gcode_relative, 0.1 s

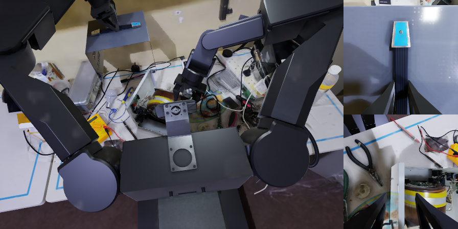R 348 -24 173, -27 42 -86, 43 86 28, 44. L 613 171 330, 2 -23 -97, -100 -9 0, 18. Base. Camera -27 1 697, 54 2 -84, -10 -99 -9

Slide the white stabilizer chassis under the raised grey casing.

T1 G91 G1 X0.9 Y2.1 Z-1.4 A0.1 B-0.5 C-0.3 S44.2
T2 G91 G1 X0.0 Y0.0 Z0.0 A0.0 B0.0 C0.0 S0.0
